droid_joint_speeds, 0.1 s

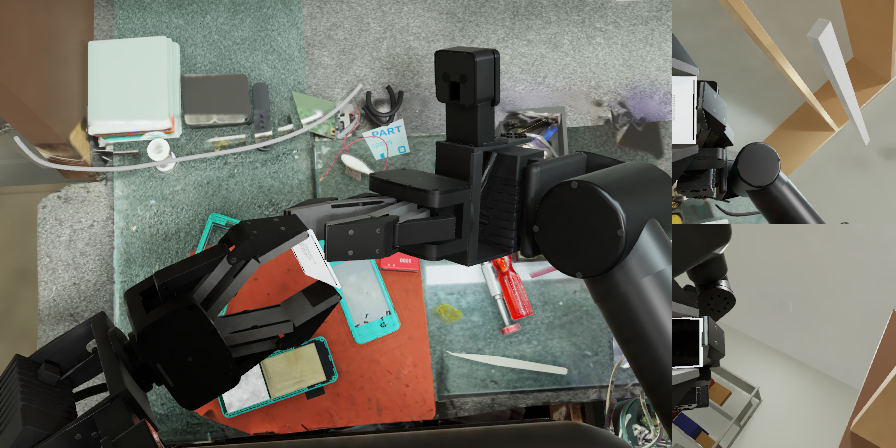R joints -7 -17 22 -93 -58 53 83, 288 10 310, -25 79 57, 41 61 -67, 39. L joints 35 30 -11 -135 -22 -21 -28, 264 22 317, 47 -88 -2, -65 -33 -69, 52. Camera 157 6 898, 23 -1 -97, -6 -100 0

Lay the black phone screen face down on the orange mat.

[0.00, 0.00, 0.00, 0.00, 0.00, 0.00, 0.00, 0.64, 0.00, 0.00, 0.00, 0.00, 0.00, 0.00, 0.00, 0.57]
